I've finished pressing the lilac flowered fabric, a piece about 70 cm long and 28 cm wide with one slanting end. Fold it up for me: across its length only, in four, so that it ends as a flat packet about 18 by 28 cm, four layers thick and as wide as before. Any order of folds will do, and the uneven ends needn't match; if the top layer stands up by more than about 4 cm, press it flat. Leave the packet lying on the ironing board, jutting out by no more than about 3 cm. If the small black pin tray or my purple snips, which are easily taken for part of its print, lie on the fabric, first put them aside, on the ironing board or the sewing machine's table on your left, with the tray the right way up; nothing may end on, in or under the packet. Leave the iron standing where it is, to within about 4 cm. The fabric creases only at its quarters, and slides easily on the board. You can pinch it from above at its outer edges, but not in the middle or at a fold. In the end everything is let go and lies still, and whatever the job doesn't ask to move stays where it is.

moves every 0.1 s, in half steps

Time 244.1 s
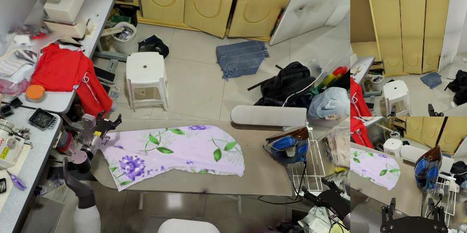C564 R616719298471557577593497536071e616729187 L430754382529526592595499470071e418772251

L498502495499508508464
L497504488498518519464
L489510480497528531476
L487516475496534540494
L482516472494538548500
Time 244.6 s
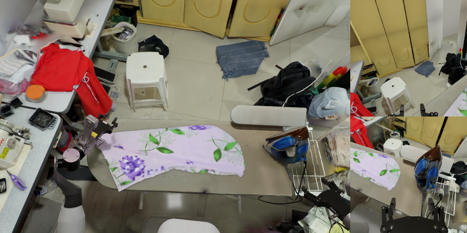C564 R616719298471557577593497536071e616729187 L429756377542537583584520449036e404762250

L482518470493542550500
L481514470493544550500
L481514470493542550500
L482512472495542550500
L482510470495544550500
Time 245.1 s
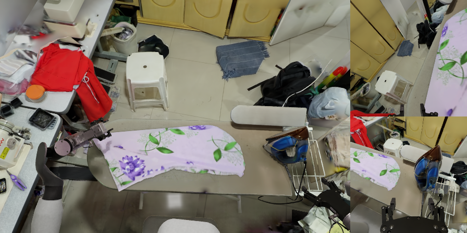C564 R616719298471557577593497536071e616729187 L426760369550562561541545421036e389743252

L482508472495544550500
L482508472496544549500e478432525
L483506473494542548500e484440526
L478508471493542550500
L486504472496544549500
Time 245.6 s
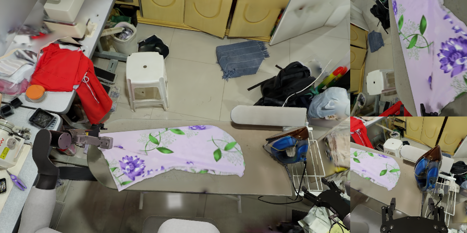C564 R616719298471557577593497536071e616729187 L422764360537585539485546413036e385729259

L490506474497544547500
L482506470496544549500
L481506470495544550500
L480504471495544550500
L482502472495546550500
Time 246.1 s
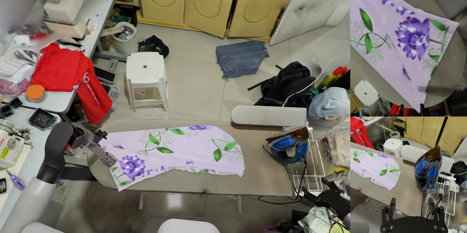C564 R616719298471557577593497536071e616729187 L418768352509597524435524428036e384712263

L483500475498542545500
L488500477497538540500
L493500482497528531500
L495500487497522523500
L499498493499512513500
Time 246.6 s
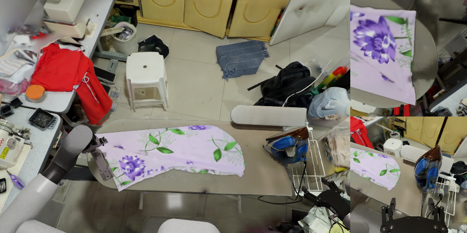C564 R616719298471557577593497536071e616729187 L415768348487597522414501448036e384702264

hold
hold
hold
hold
L497524501
L496552500
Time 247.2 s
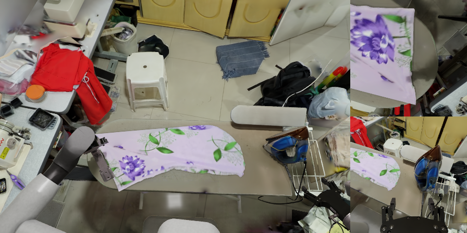C564 R616719298471557577593497536071e616729187 L415771348486596523414500449036e385702264

L495570496
L493566495
L495544496
L497540497e503492503
L498542499e504492506
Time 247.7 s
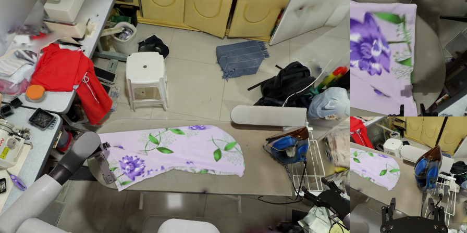C564 R616719298471557577593497536071e616729187 L414784348487597522414500449036e385703266

L494538499
L496532500
L497524497
L499522497
L500524500
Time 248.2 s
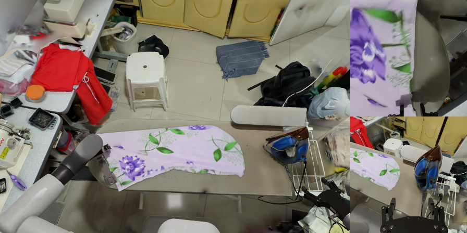C564 R616719298471557577593497536071e616729187 L414791348486596523414500449036e385704267

L498526499
L499524497
L498516495
L497508492
L498506490496500498483
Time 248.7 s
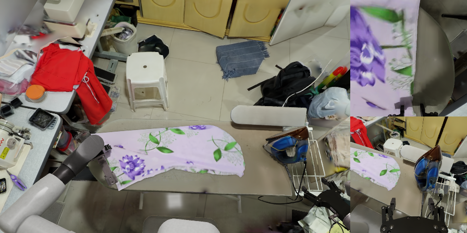C564 R616719298471557577593497536071e616729187 L414792349487596524414501449032e386704267

L498508490496500498483
L497510492498498499470e502490501
L496512494497500501479e503488503
L502508495498502499490
L502506495498500499491
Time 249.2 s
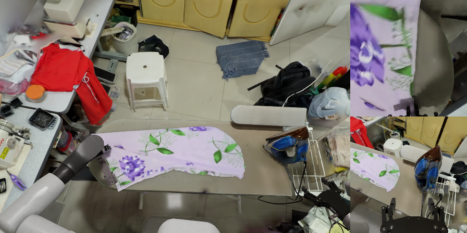C564 R616719298471557577593497536071e616729187 L413793348487596523414500449010e386703268

L501506494498500499491
L501506494498500499491
L501504494
L501504494
L500500500500500500491
hold
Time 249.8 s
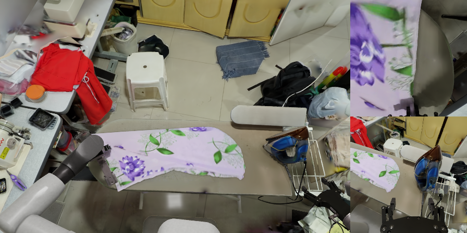C564 R616719298471557577593497536071e616729187 L414793348487596523414500449009e386703268

hold
hold
hold
hold
hold
hold
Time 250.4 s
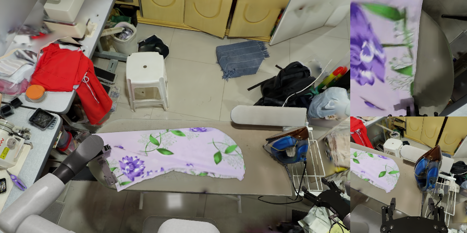C564 R616719298471557577593497536071e616729187 L413793348487596523414500449009e386703268

hold
hold
hold
hold
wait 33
L484456506512504507491
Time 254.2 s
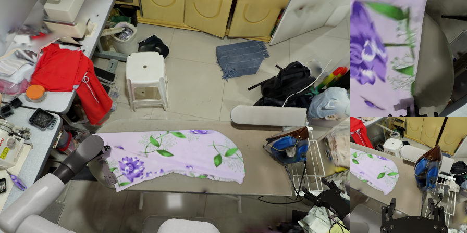C564 R616719298471557577593497536071e616729187 L413792348485596524414500449009e385703266

L468414512523508517491
L464388521529512517491
L467386525528516517492
L454392525521516516492
L442398527512514516492
